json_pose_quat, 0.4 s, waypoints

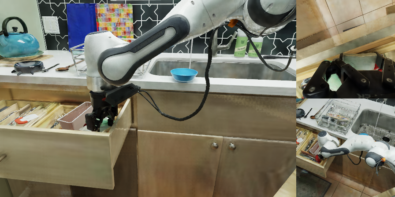R 640 426 -135, 0 1 -100, -38 93 0, 73. Camera 40 709 271, 71 -58 -39, -63 -78 0
{"arm": {"position": [0.640, 0.426, -0.135], "rotation": [0.002, -0.192, 0.981, 0.003], "gripper": 0.073}}

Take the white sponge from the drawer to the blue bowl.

{"arm": {"position": [0.613, 0.401, 0.017], "rotation": [-0.008, -0.355, 0.935, -0.010], "gripper": 0.049}}
